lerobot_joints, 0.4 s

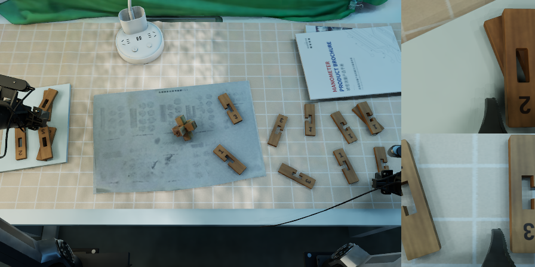R joints -52 90 -29 52 28 -99, 220 -449 25, 44 1 -90, 3 -100 0, 45. L joints 30 103 -56 -47 34 85, 366 426 43, 48 -15 -86, -28 -96 1, 45. Camera -21 -4 855, 38 1 -92, 2 -100 0
{"right_j1.pos": -51.7, "right_j2.pos": 89.9, "right_j3.pos": -29.1, "right_j4.pos": 51.5, "right_j5.pos": 27.8, "right_j6.pos": -98.7, "right_grip.pos": 45, "left_j1.pos": 29.5, "left_j2.pos": 103.3, "left_j3.pos": -55.9, "left_j4.pos": -46.6, "left_j5.pos": 34.2, "left_j6.pos": 85.5, "left_grip.pos": 45}

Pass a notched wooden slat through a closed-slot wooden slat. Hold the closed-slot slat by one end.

{"right_j1.pos": -50.7, "right_j2.pos": 93.4, "right_j3.pos": -29.3, "right_j4.pos": 56.9, "right_j5.pos": 25.7, "right_j6.pos": -104.1, "right_grip.pos": 44, "left_j1.pos": 28.7, "left_j2.pos": 104.8, "left_j3.pos": -55.9, "left_j4.pos": -48.2, "left_j5.pos": 32.8, "left_j6.pos": 86.7, "left_grip.pos": 44}
